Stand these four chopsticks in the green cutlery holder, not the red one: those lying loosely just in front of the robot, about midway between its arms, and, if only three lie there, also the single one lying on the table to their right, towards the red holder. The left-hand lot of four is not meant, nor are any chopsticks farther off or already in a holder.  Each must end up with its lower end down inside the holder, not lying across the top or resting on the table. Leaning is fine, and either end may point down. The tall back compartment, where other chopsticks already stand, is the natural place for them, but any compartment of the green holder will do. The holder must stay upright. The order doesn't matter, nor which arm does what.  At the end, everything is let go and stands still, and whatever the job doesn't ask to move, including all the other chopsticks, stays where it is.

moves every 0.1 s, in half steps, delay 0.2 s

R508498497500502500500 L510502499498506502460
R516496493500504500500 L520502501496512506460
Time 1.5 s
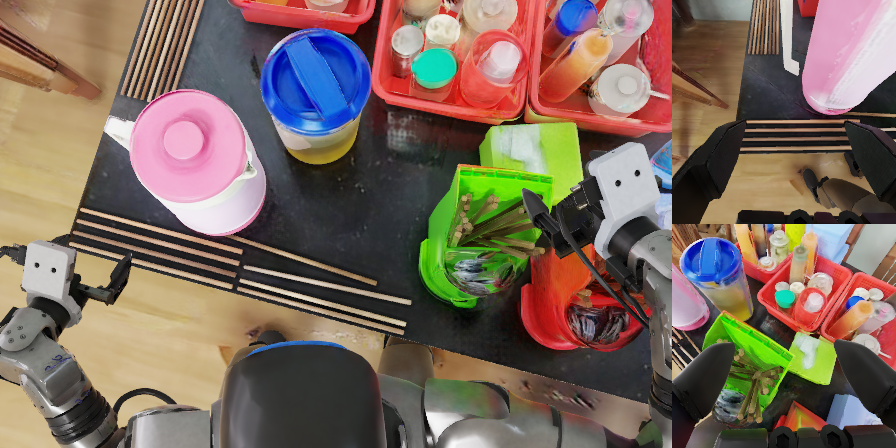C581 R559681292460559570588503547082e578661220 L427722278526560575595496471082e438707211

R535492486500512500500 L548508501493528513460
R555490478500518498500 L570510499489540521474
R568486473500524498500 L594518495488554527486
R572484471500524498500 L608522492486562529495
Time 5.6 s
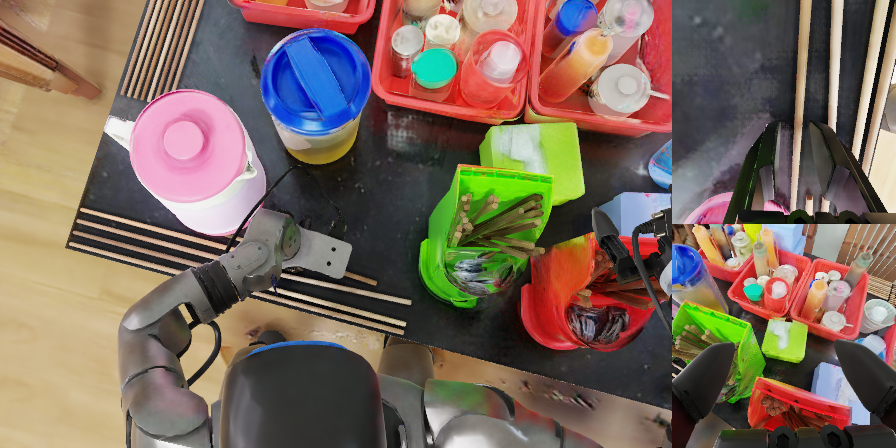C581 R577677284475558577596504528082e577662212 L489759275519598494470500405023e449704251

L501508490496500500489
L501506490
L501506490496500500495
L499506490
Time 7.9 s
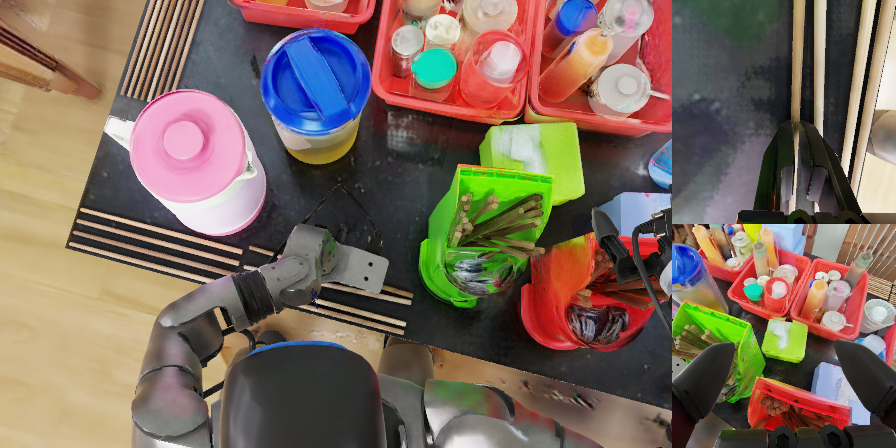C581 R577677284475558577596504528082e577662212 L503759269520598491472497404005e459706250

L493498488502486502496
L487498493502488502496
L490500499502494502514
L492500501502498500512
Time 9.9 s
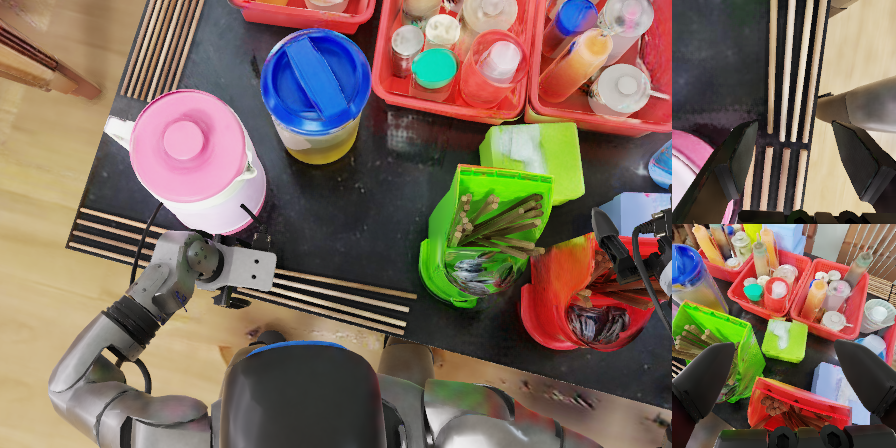C581 R577677284475558577596504528082e577662212 L472753266542590488483495402061e431700236

L496496504
L496496504
L496496502
hold
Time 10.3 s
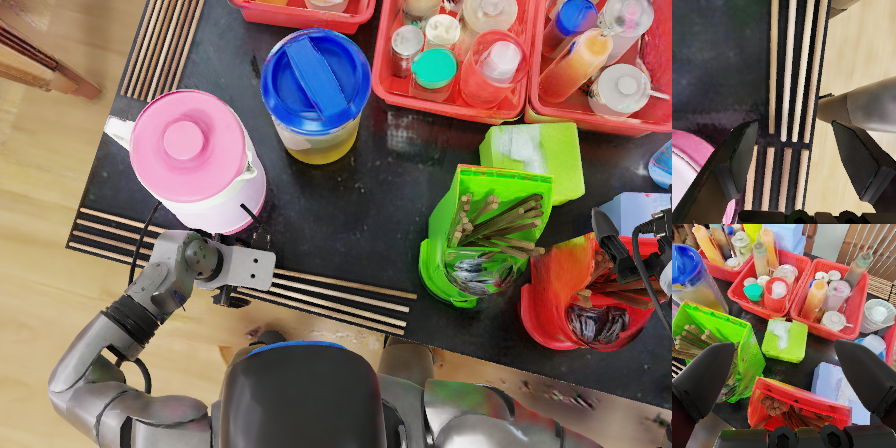C581 R577677284475558577596504528082e577662212 L472753267542590489483495402061e430700236

hold
hold
hold
L502510498
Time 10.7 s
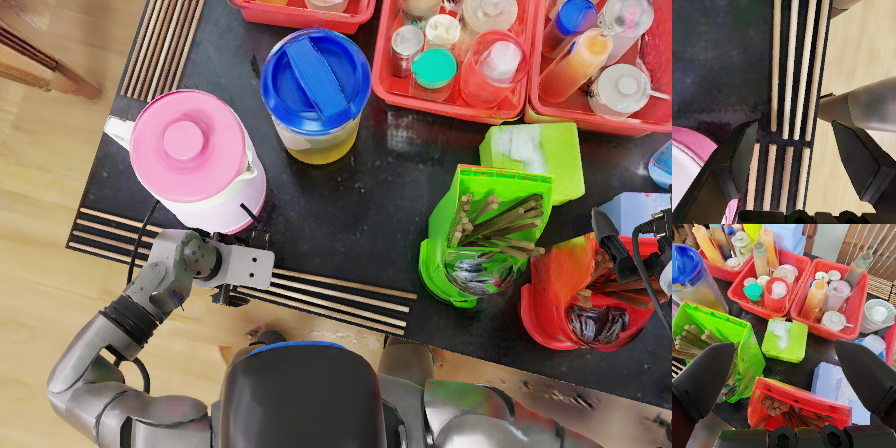C581 R577677284475558577596504528082e577662212 L472753267542590489484496401061e431700236

L506518498500504500500
L506528498
L506536498
L502532502
L500526502
L500514502500504500495
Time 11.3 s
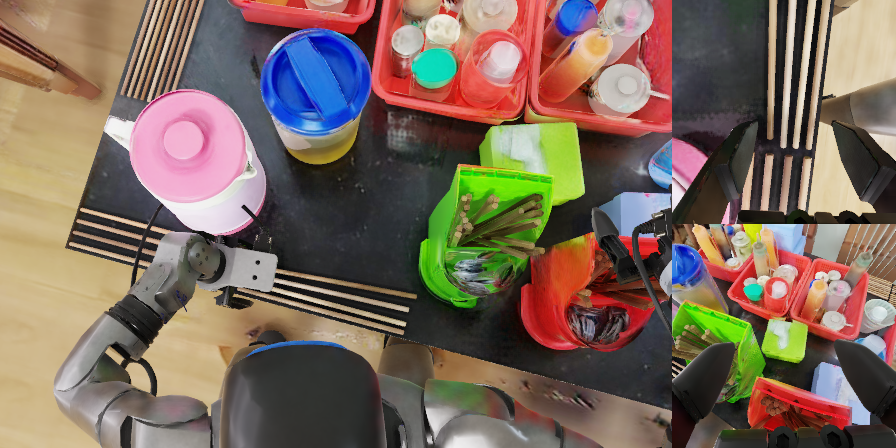C581 R577677284475558577596504528082e577662212 L473758266542590488483495402061e432701236

L502506502500504500495
L502504500500502500490
L502504498500502502490
L502504498500502502490
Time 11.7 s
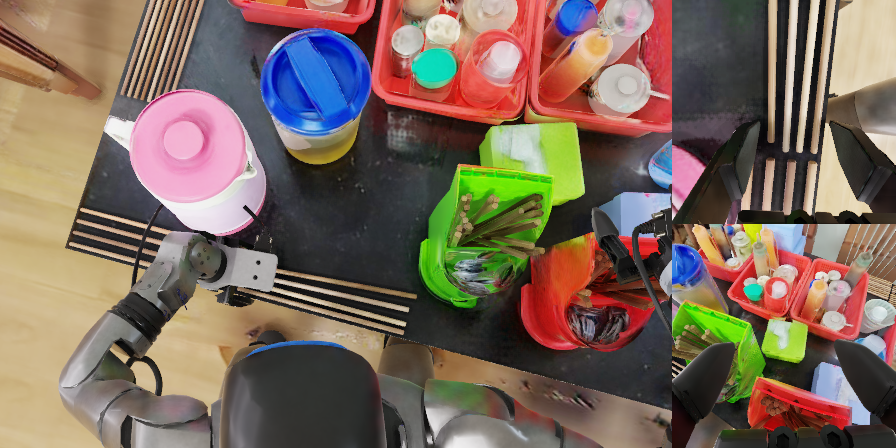C581 R577677284475558577596504528082e577662212 L473759267543590488482496402056e433702236

L502502498500502502490
L502502498498502500490
L500502496498500500490
L500502498498500500490
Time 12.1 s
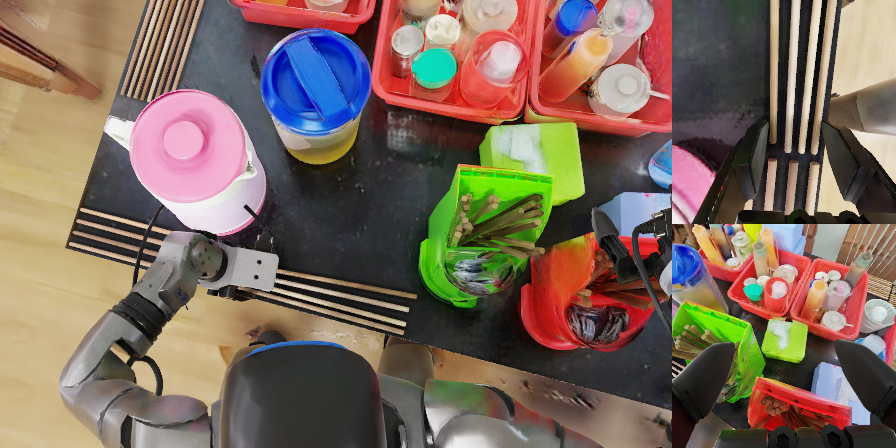C581 R577677284475558577596504528082e577662212 L473759267542590489481496402040e433702237

L500502496500500500490
L498502498500500500490
L498502498500500500490
L498502498498500500490
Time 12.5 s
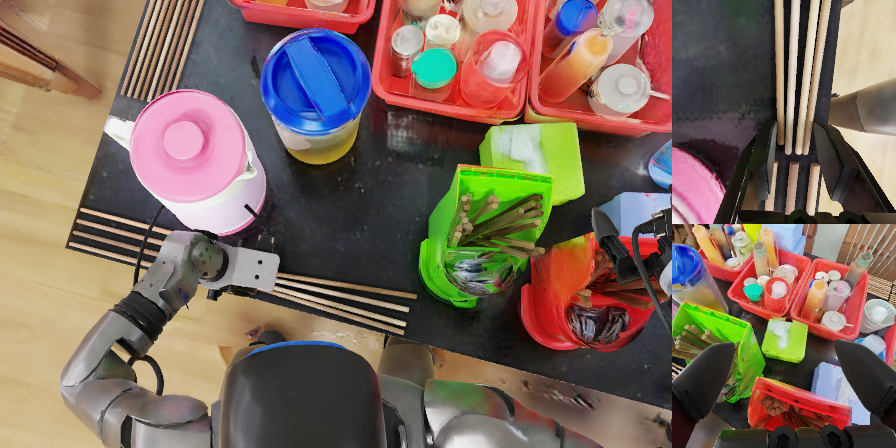C581 R577677284475558577596504528082e577662212 L473759267542590489481496402026e433702237

L498502498498498502490
L498502498498498502490
L498500498500500500495
L500500498500500500495
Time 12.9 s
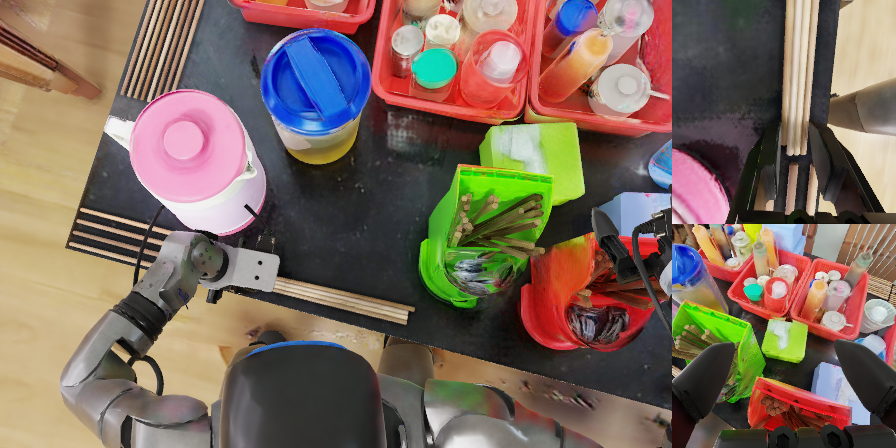C581 R577677284475558577596504528082e577662212 L473760267542590488481496402022e433702237

L500500500500500500495
L498490498500498500479
L500480498
L496452504512502501490
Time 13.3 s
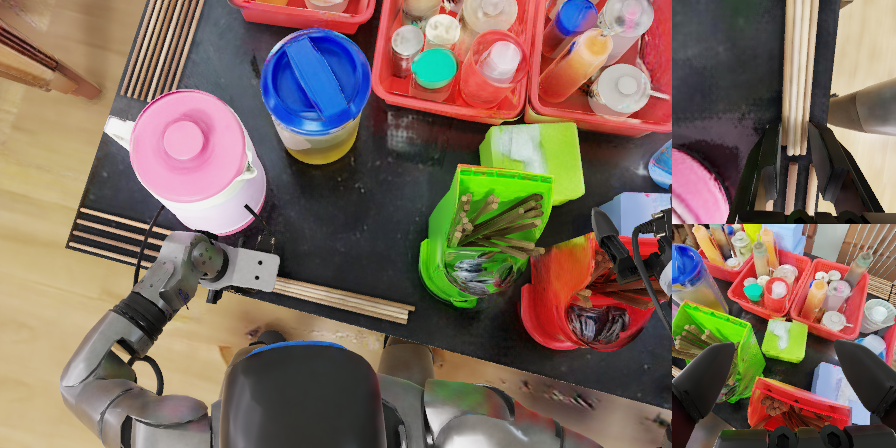C581 R577677284475558577596504528082e577662212 L473759266542590488481496402021e432701236

L495426516526506502490
L488410525541512509490
L484408531551516512490
L491414539557518516490
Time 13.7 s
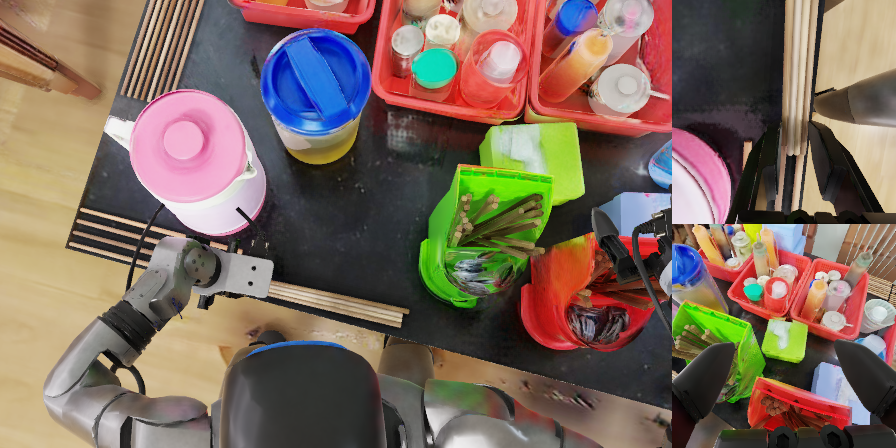C581 R577677284475558577596504528082e577662212 L470751266538592494479503402021e428698234

L501418542557520516490
L513436539547518511490
L512452531535514508490
L510472521520508505490
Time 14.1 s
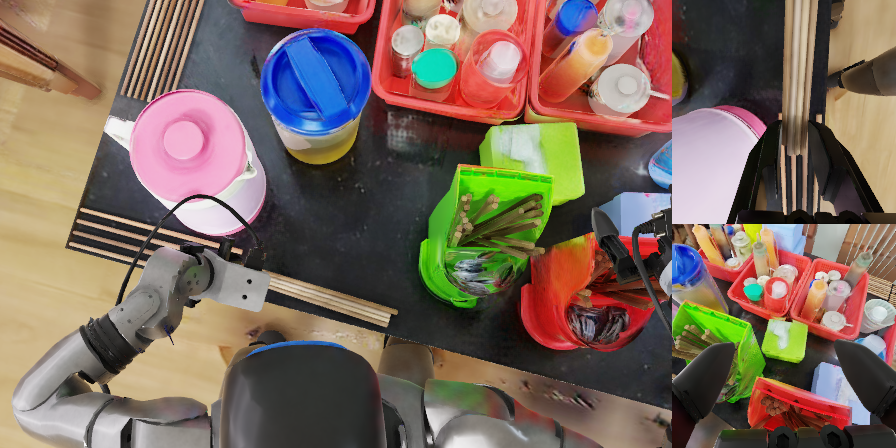C581 R577677284475558577596504528082e577662212 L468739271529594517468527409021e424693232

L505482514512504501490
L505488510508502499490
L505490510506504500490
L505490510506502500490
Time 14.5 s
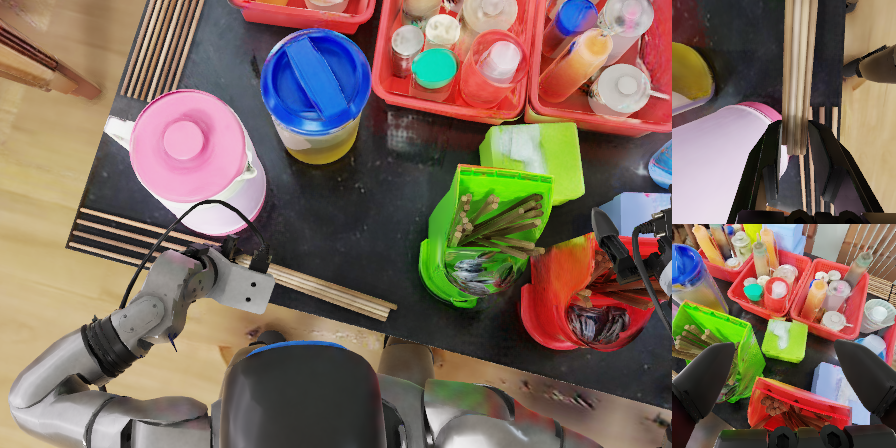C581 R577677284475558577596504528082e577662212 L468737272527594522465531412021e424692233

L505492510506502500490
L503494508
L504494506
L504496504
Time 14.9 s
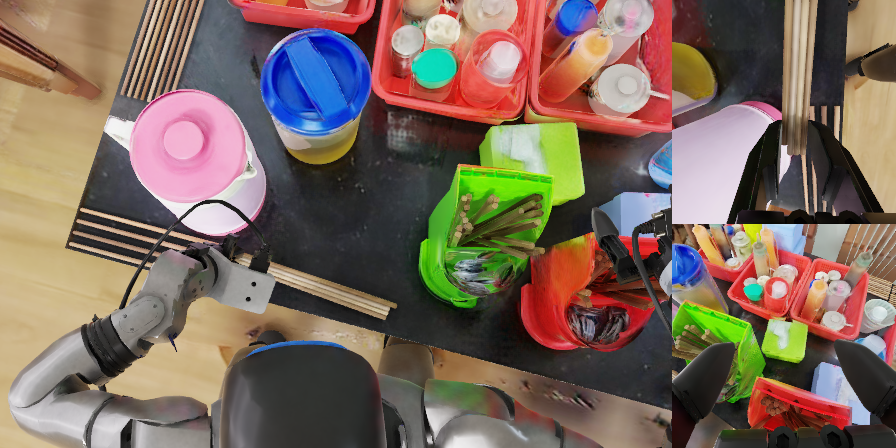C581 R577677284475558577596504528082e577662212 L468737273527593524464532412021e424692233

L502496502
hold
hold
hold
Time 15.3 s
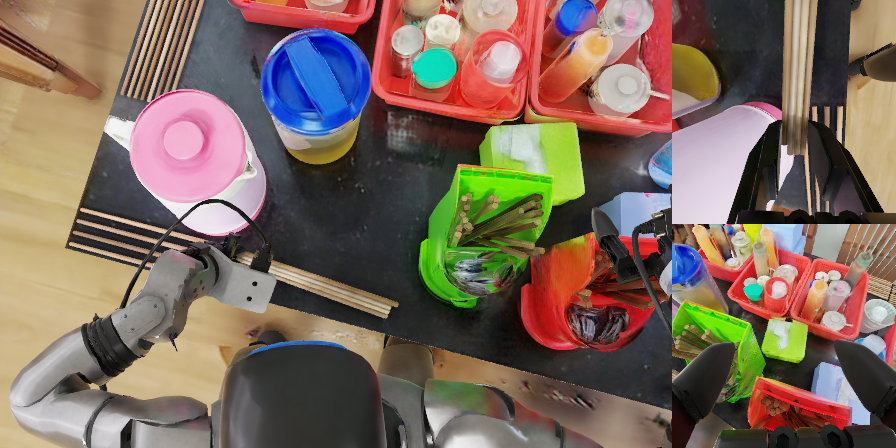C581 R577677284475558577596504528082e577662212 L469736273527593524464534413021e424692233

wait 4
L502494504504504502490
L505486510510508505490
L516464523525518512490
L524450532535528518490
L541434543544540521490
L553430544546548525490
